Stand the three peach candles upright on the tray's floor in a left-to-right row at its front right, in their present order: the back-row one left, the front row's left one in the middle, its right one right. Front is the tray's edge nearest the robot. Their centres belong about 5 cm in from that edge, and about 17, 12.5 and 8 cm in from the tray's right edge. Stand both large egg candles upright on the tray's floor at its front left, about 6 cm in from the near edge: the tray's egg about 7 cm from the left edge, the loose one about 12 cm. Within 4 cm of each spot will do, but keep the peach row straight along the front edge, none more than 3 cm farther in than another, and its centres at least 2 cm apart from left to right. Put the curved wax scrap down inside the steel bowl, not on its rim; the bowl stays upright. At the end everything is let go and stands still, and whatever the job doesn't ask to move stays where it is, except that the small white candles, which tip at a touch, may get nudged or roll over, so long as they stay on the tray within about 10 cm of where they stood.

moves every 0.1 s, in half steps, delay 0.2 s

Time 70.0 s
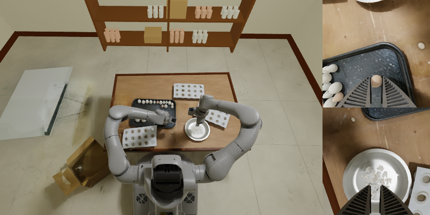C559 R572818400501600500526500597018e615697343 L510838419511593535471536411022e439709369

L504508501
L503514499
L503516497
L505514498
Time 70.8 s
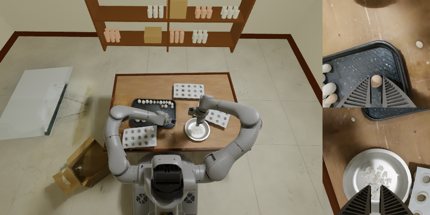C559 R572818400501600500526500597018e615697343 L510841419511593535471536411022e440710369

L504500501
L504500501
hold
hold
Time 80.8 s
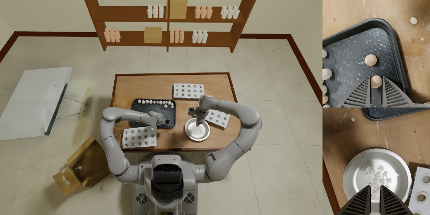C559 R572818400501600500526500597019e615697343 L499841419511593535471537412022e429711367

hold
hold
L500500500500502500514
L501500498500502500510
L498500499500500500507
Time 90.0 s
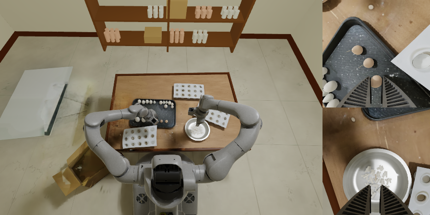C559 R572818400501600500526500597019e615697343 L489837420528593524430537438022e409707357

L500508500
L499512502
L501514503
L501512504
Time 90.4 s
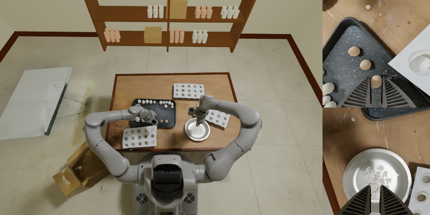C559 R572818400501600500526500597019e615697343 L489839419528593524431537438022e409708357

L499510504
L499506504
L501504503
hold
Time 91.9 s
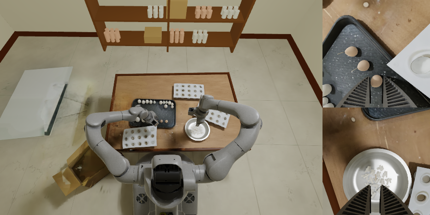C559 R572818400501600500526500597019e615697343 L489841420528593524430537438031e409709357

L492474493
L486450486
L483424488
L484412490
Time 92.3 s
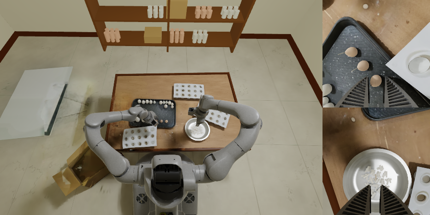C559 R572818400501600500526500597019e615697343 L487835418528593524430537439031e406706354

L493414495
L502418501
L504450499e486492485
L505478498e490504492
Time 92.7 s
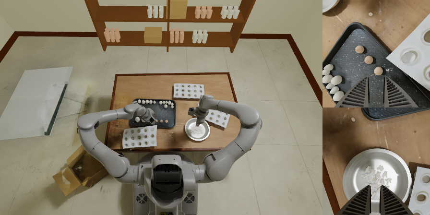C559 R572818400501600500526500597019e615697343 L485820418527593525431537438031e402701350

L501502492
L500502494
L501500496
L501500496
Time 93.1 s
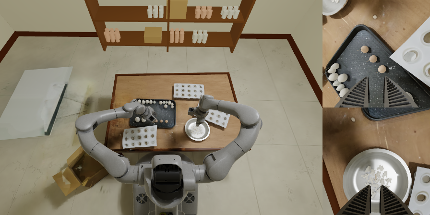C559 R572818400501600500526500597019e615697343 L485819418528593525431537438031e401700348

L501498496
hold
hold
hold
hold
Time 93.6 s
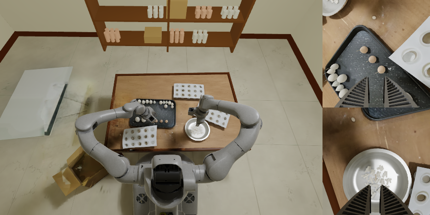C559 R572818400501600500526500597019e615697343 L485819417528593524430537438031e401701348

hold
hold
hold
hold
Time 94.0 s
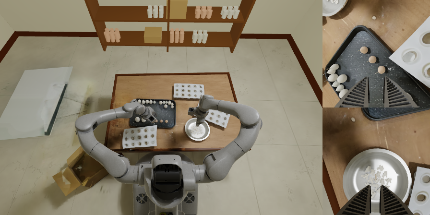C559 R572818400501600500526500597019e615697343 L485819417528593524430537438031e401700348

hold
hold
hold
hold
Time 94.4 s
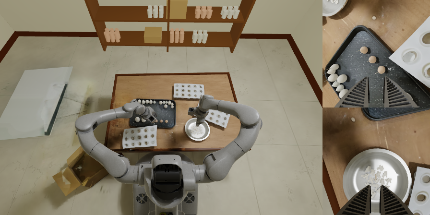C559 R572818400501600500526500597019e615697343 L485819417528593524430537438031e401700348

hold
hold
hold
hold
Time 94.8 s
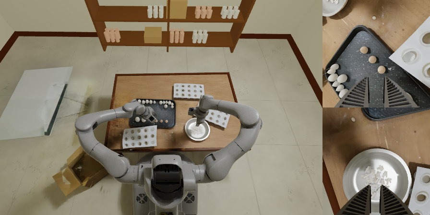C559 R572818400501600500526500597019e615697343 L485819417528593524430537438031e401700348

done
